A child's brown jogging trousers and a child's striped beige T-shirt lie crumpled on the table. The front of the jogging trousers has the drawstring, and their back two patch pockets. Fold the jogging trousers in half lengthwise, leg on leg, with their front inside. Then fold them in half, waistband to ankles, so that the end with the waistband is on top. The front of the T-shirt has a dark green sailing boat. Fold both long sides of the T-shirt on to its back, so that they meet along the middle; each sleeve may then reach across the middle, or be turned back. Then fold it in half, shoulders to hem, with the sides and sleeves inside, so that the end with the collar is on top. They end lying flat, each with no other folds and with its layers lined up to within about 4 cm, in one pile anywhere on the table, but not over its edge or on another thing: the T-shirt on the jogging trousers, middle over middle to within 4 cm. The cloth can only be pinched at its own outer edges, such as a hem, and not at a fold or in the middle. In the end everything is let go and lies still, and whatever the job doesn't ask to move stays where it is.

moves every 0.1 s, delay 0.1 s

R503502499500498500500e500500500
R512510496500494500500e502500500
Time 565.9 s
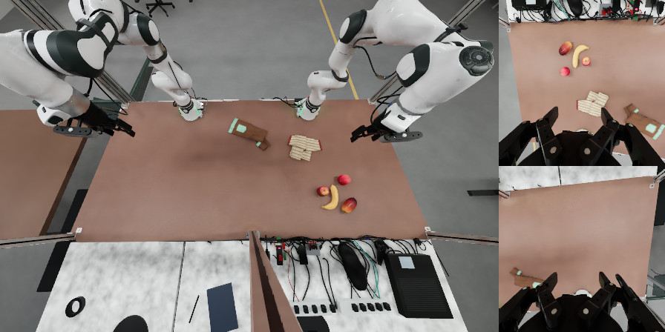C570 R359639339500600505400499505090e367597450 L628645337506600502400506496089e630596452

R526521492500486500500e504500500
R544534488499478500500e507500501
R561548488499469500500e509500502
R576560492499462500500e511499503
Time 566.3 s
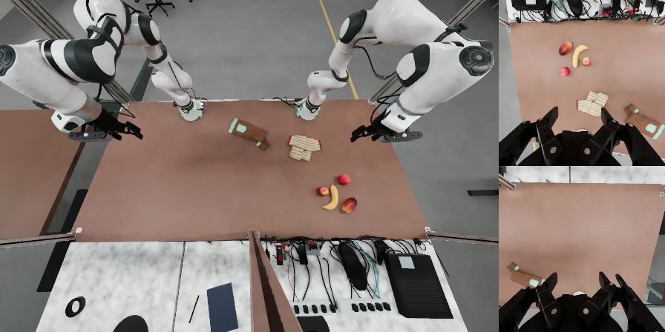C570 R368645336499600505400500491090e368597449 L628645337506600502400506496089e630596452

R588571499499455500500e513499505
R597579510499450500500e514499507
R603586523499445500500e514498509
R606590538499440501500e514498511
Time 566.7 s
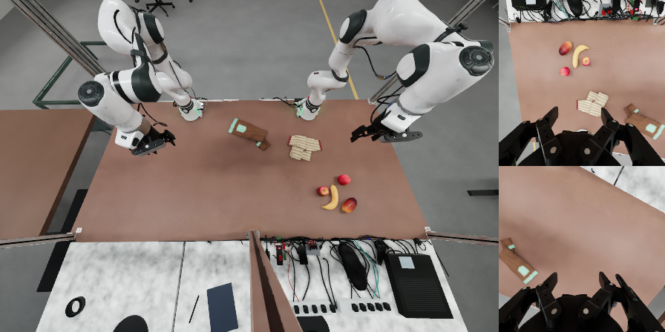C570 R397667335499600504415501447090e372597449 L628645337506600502400506496089e630596452

R604593555499437501500e514498513
R568565544498455501500e508498512
R563565554498454501500e507498513
R561567566498448500500e506498515
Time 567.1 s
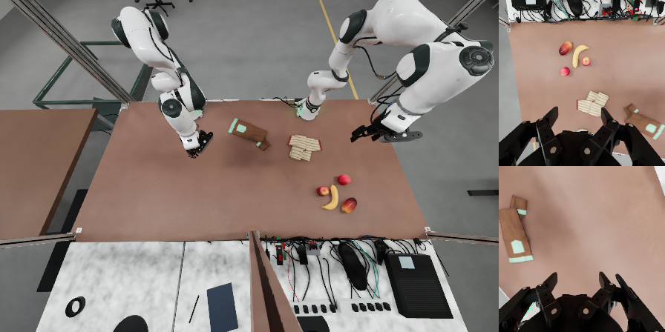C570 R430694350498600503458502409090e378597451 L628645337506600502400506496089e630596452

R565577586498439499500e507497517
R563582604498436499500e507497519
R538557578498454500500e503497516
R525551580498455500500e501497516
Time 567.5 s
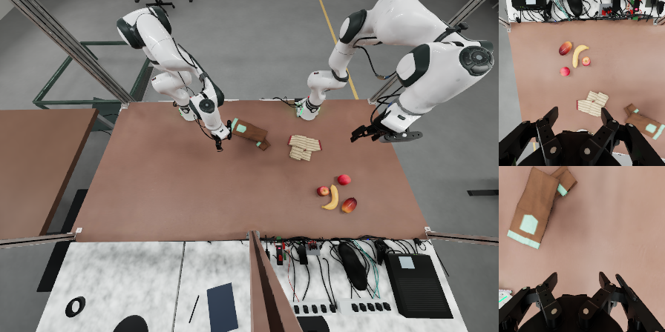C570 R452718376498600502515503401090e382597454 L628645337506600502400506496089e630596452

R516548581498452499500e499497516
R511551592498447498500e499497518
R503551599498447498500e498497518
R494545594498451499500e496497518
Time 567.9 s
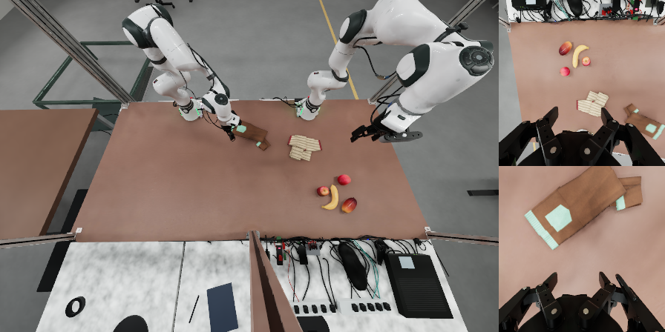C570 R460735403498600502561502421090e385597457 L628645337506600502400506496089e630596452

R487535580498456498500e494496516
R483524563499463498500e492496514
R483515545499471498500e490496511
R486506526498481498500e489496509
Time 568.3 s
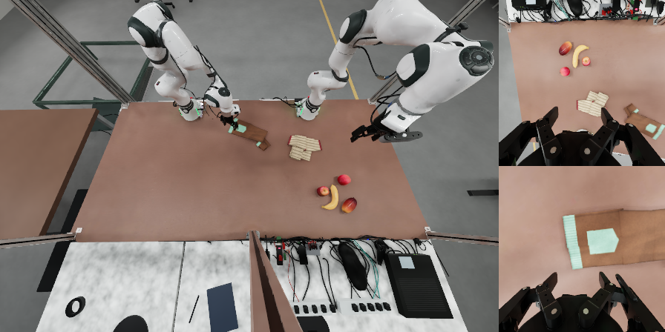C570 R458749429498600502589502455090e387597460 L628645337506600502400506496089e630596452

R490499511498489498500e488497507
R493494502498494498500
R495492498499497498500
R496491497499498498500
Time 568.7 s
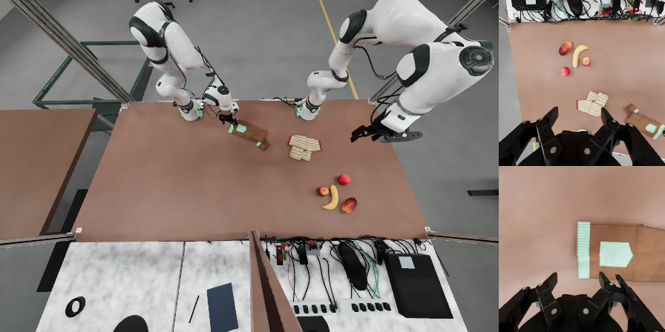C570 R456752434499600501594502465090e387597461 L628645337506600502400506496089e630596452

R496491497
R497491498
R496491499
R497493501
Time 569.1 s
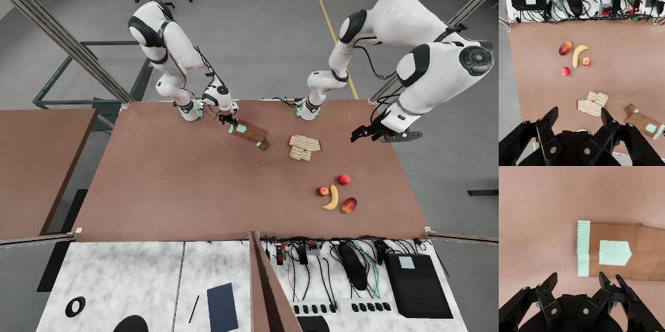C570 R456751433499600501594501466090e386596462 L628645337506600502400506496089e630596452

R497496501
R498499501
hold
R501502499
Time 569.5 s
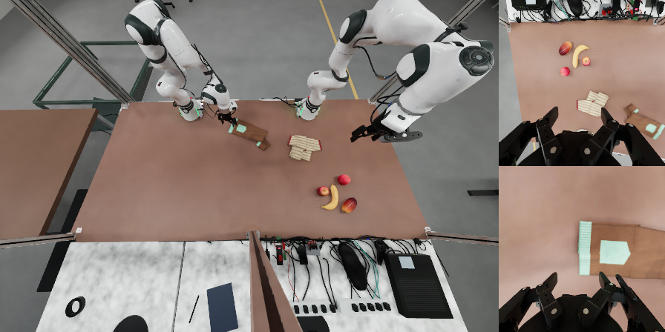C570 R455749434501600500594500467090e383596463 L628645337506600502400506496089e630596452

R502502499
R502502499
R502502499
R502502499
R502502499
R502502499
R502502499
R502502499
R502502499
R502502499
R502502499
R501502499
R501502499
hold
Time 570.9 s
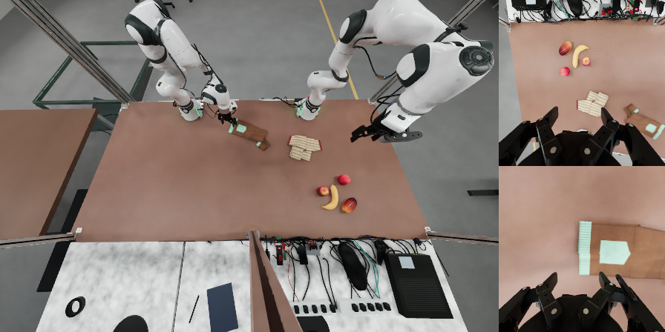C570 R455749434501600500594500467090e383596463 L628645337506600502400506496089e630596452

hold
hold
hold
hold
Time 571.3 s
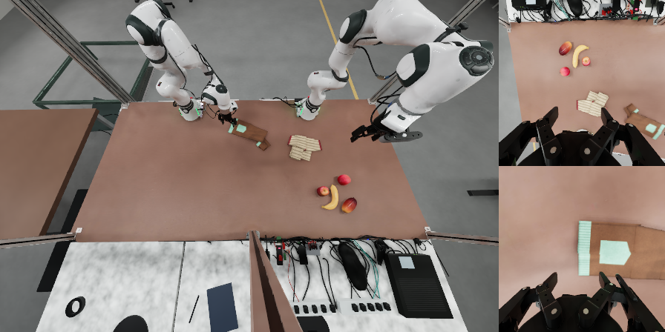C570 R455750434500600500594500467090e384596462 L628645337506600502400506496089e630596452

hold
R499500500500500500460
R500501500500500500460
R500504500500500500460
R501507500500501500461
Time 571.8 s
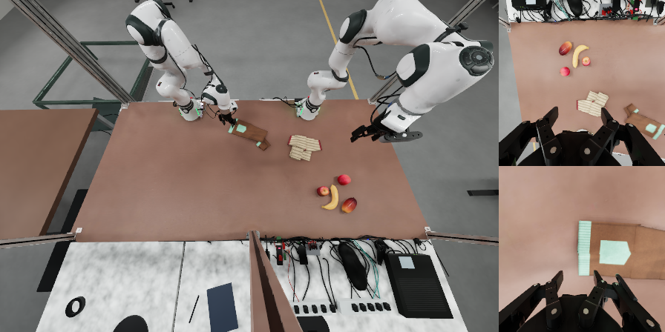C570 R455750434500600500594500467061e384596462 L628645337506600502400506496089e630596452

R501508500500501500478
R501509500500501500485
R501510499
R502510499
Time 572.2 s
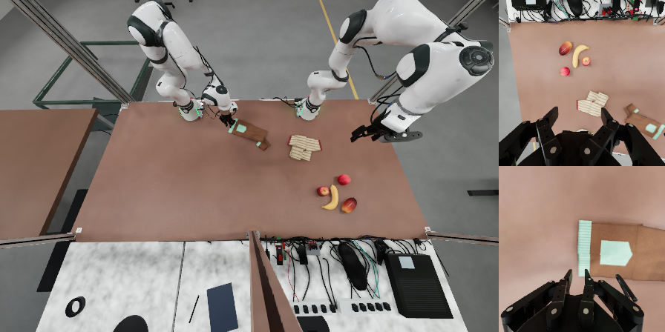C570 R455751434500600501594500467030e386596462 L628645337506600502400506496089e630596452

R502510499499502500500
R503511499
R502510500500503500500
R503510500500503500500
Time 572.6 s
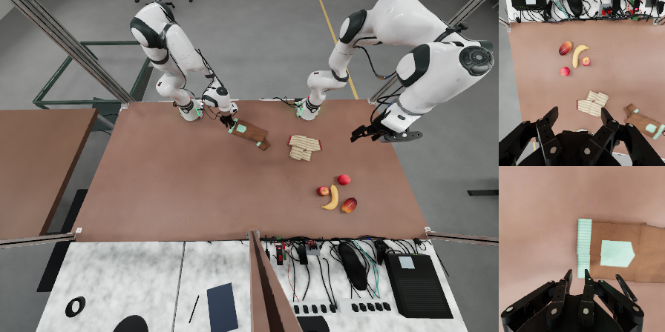C570 R456754434500600500594500467030e389597460 L628645337506600502400506496089e630596452

R503510500500503500500
R503509500500504500500
R502510500500503500500
R502510500500503500500
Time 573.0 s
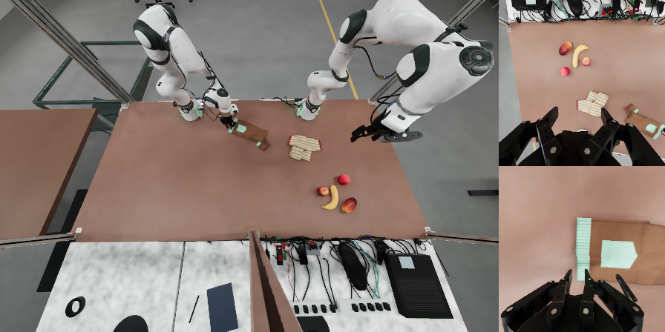C570 R456757433500600500594500466030e392598459 L628645337506600502400506496089e630596452

R502508500
R502508500
R502508500
R501509500
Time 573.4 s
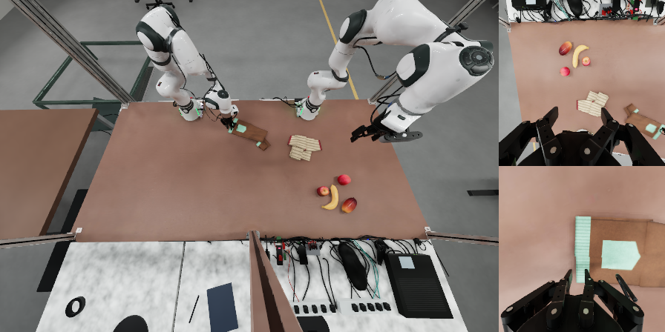C570 R456759433500600500594500466030e394599458 L628645337506600502400506496089e630596452

R501510500
R501510501
R501510501
R501510501
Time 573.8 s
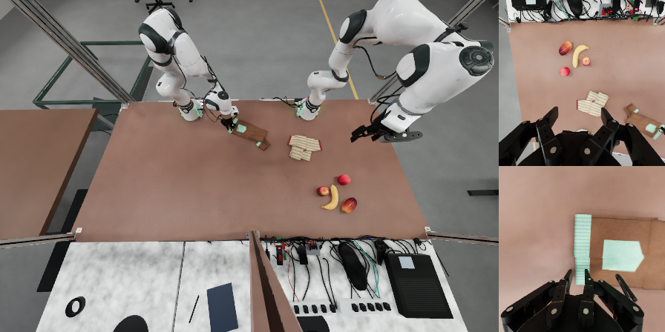C570 R456761433500600500594500466030e396600457 L628645337506600502400506496089e630596452

R500500500500500500500
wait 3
R500497501
R500494502
R500494502
R500494502
R500494502
R500494502
R499494502
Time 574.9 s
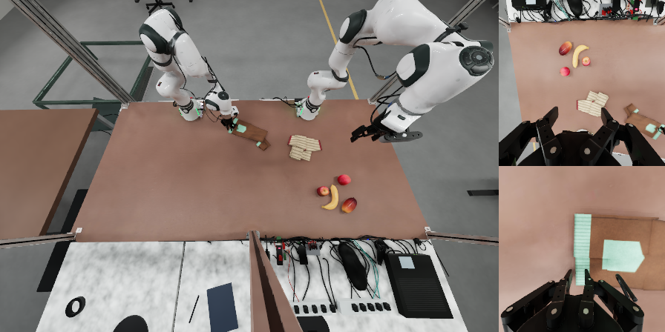C570 R456762433500600500594500466030e397600457 L628645337506600502400506496089e630596452

R499494502
R498495502
R497495501
R497497501
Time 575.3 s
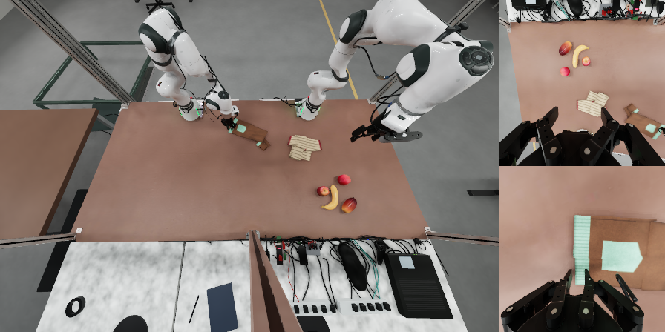C570 R457761433500600500594500466030e396600457 L628645337506600502400506496089e630596452

R497499501
R497500501
R497501502
R497501502
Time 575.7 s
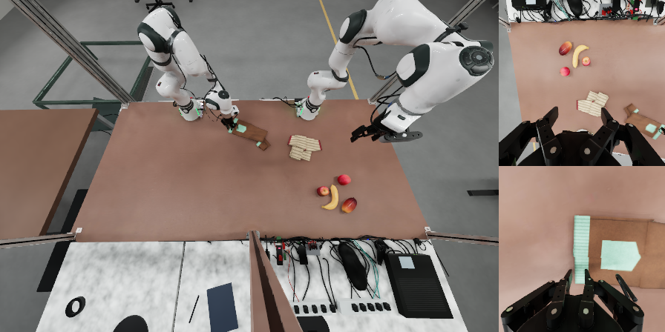C570 R457760433500600500594500466030e395600457 L628645337506600502400506496089e630596452

R498501502
hold
hold
hold
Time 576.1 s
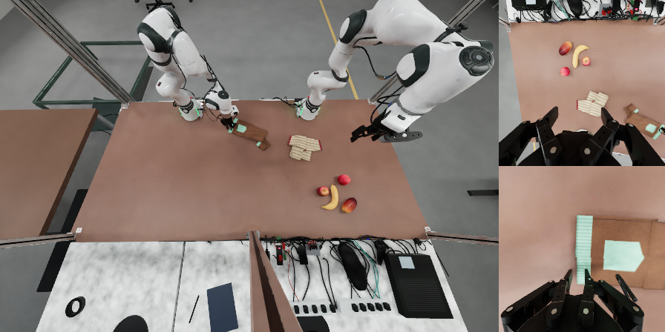C570 R456760434500600500594501466030e395600457 L628645337506600502400506496089e630596452

R502500500
hold
hold
hold
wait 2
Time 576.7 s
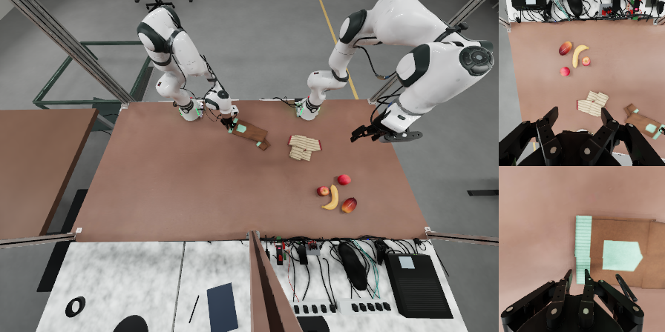C570 R456760434500600500594500466030e395600457 L628645337506600502400506496089e630596452

R500500500500500500470 L498500501500501501461
R500500500500500500470 L496500502500502501461
R500500500500500500473 L491501505500505503462
R500500500500500500488 L486501509500508505478
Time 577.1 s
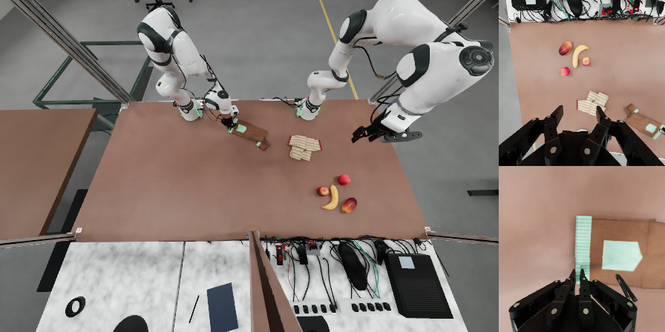C570 R456760434500600500594500466012e395600457 L628645337506600502400506496064e630596452

R500500500500500500488 L478502514500512507494
R500500500500500500488 L472502518500515509500
R500498500 L466501524499518511500
R500496500 L462500529497521513500
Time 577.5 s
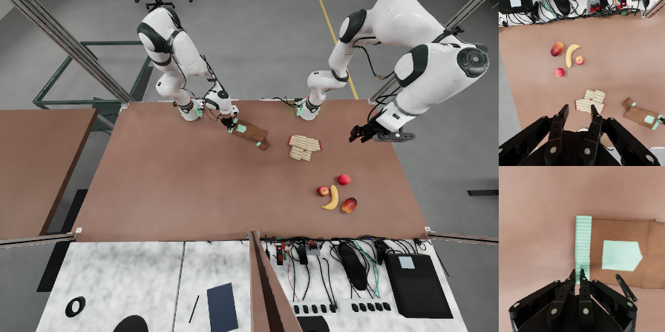C570 R456760434500600500594500465012e395600457 L623647338500600504400500507050e630596453

R500490500500501500490 L459500532496523514500
R500484500 L458501534495524514500
R499476501500502500490 L457502535494524514500
R497470501500503500490 L456502535493524515500
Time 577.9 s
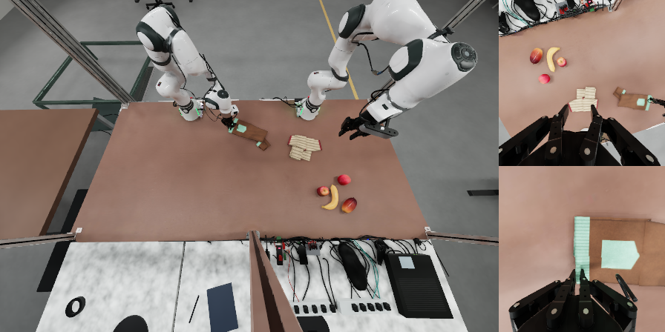C570 R457758433501600500593499464012e393599458 L611647345488599503406488530050e630595460

R496462501500505500490 L456503534492524515500
R496456500499507500490 L457503534492524515500
R496451499499510500490 L458503534491523515500
R496449498499513500490 L458502534490523515500
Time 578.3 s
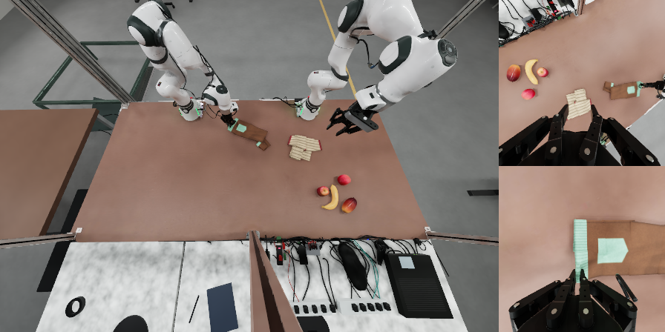C570 R457748433502600500591498459012e384596463 L598648352476597503419478554050e630594468

R497448495500516500490 L459502534489523516500
R498449493500519500490 L459501534489522516500
R499449490500522500490 L459501534488522516500
R502449487500524500490 L459501533487521516500
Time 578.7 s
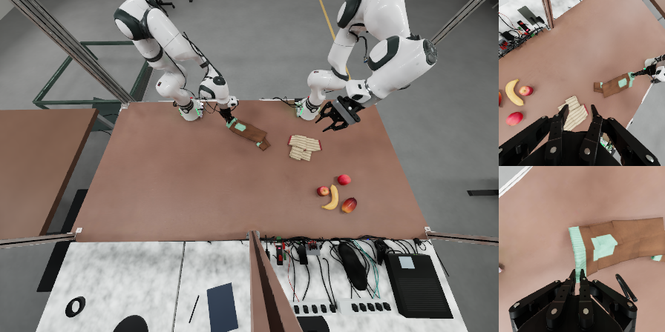C570 R457734432502600499583497444012e371594469 L585649360463593502438473574050e631594476

R504449486500525500490 L459501533486521516500
R505449485500526500490 L460501534486521516500
R506449484500526500490 L460500534485520516500
R506449484501527500490 L460500534485520516500
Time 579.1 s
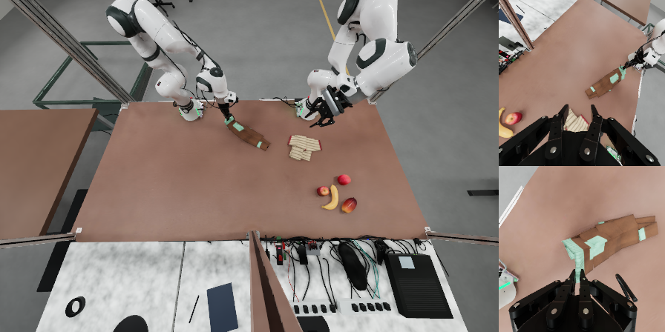C570 R457720429503600498565496424012e361594474 L572650367451587501460476588050e634594483

R506448484501527499490 L461499533484519516500
R506448484501527499490 L463499532484518515500
R506448484501527500490 L467498529485515514500
R506448484501527500490 L471497527486513513500
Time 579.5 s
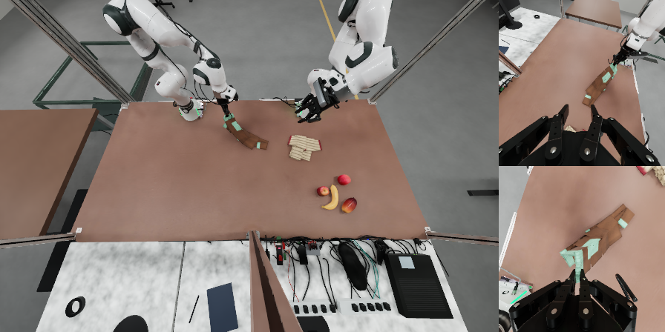C570 R458706425504600497541496409012e356595478 L559651375440580501482486597050e637595489

R506448484501527500490 L477496524488511512500
R506448484501527499490 L481496521489509511500
R506448483501527499490 L487495517492506509500
R506448483502528499490 L491495513494504507500
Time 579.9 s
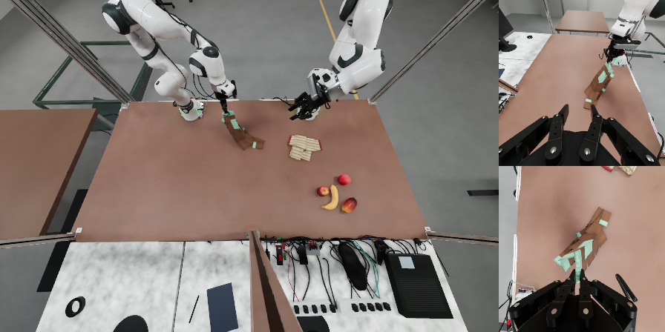C570 R459692421505600496514495401012e354596481 L551652380433575500495495600050e639596492

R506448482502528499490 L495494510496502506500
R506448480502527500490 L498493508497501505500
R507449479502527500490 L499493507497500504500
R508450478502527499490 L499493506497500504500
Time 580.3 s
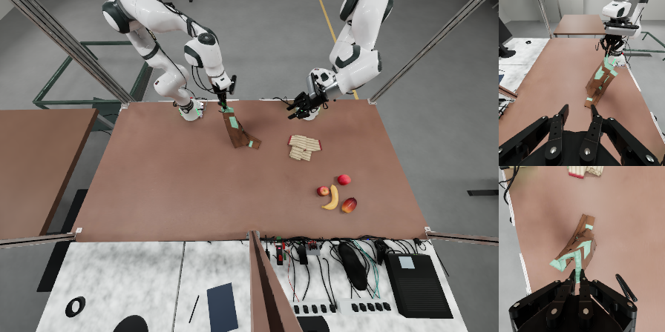C570 R460678417506600495486496401012e354596483 L550652381432573500498498600050e640597493

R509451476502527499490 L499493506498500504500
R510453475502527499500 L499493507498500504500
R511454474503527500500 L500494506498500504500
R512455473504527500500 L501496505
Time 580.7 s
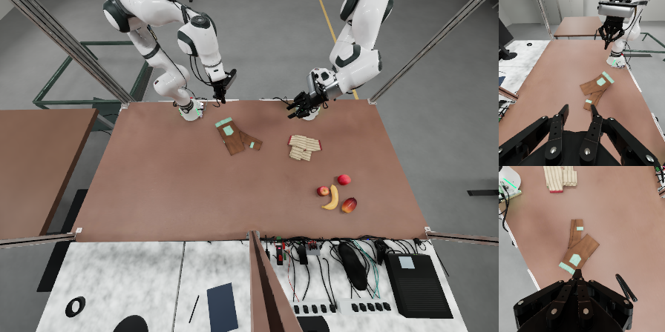C570 R460664412508599493459497409000e356596484 L549651382431572499498499600050e641597494

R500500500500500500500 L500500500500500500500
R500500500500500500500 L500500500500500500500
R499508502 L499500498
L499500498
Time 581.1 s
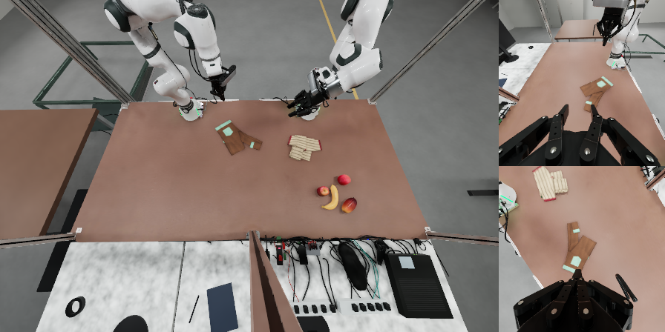C570 R460659411507599493450498413000e357596484 L550650383429571498498500600050e643598496

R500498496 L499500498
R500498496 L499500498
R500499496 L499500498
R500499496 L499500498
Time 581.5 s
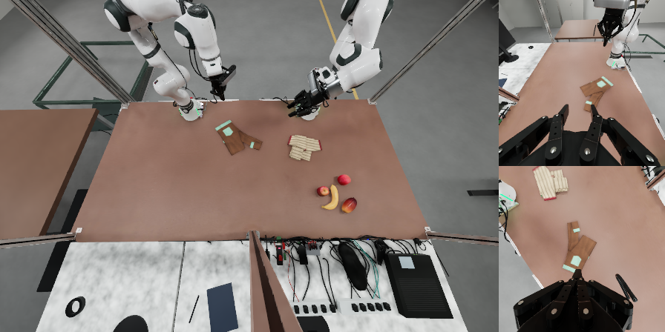C570 R460659412507599493450497413000e356596485 L550650383429571498498500600050e643598496

R500499496 L499500498
R500500496 L499500498
R500500497 L499500498
L499500498
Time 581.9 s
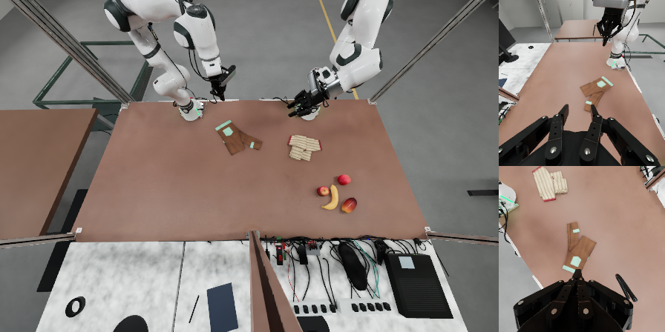C570 R460658411508599492450497414000e356596485 L550650383429571498498500600050e643598496

L499500498
L499500498
L499500498
R501502501500499500527 L499500498
R500504501500498501527 L499500498
